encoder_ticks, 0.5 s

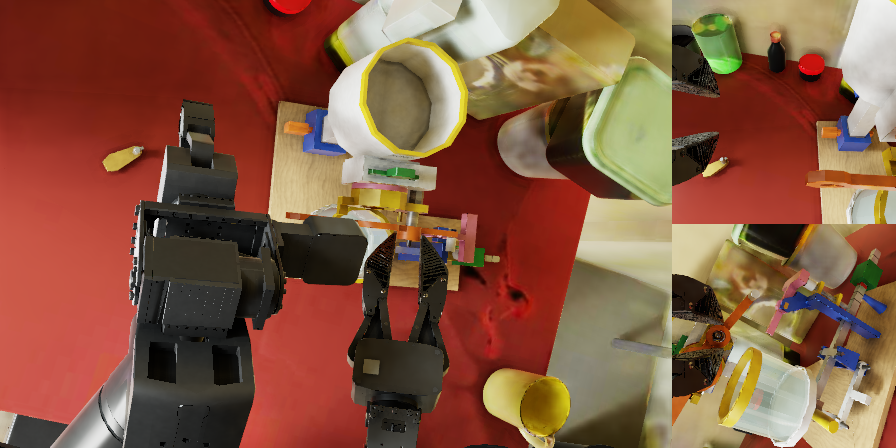R joints -28 -12 51 -126 115 -69 92, 456 8 203, 91 -3 -41, -17 89 -42, 24. L joints -12 9 -8 -123 -92 23 -99, 493 244 162, 52 3 -86, -84 -19 -51, 35. Camera 366 336 868, 12 -35 -93, 28 -89 37
1730,1909,2632,615,3361,1268,3096,24,1912,2152,1958,653,1002,2314,919,35

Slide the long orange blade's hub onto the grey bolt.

1736,1908,2633,607,3360,1267,3102,0,1912,2152,1958,653,1002,2314,919,35
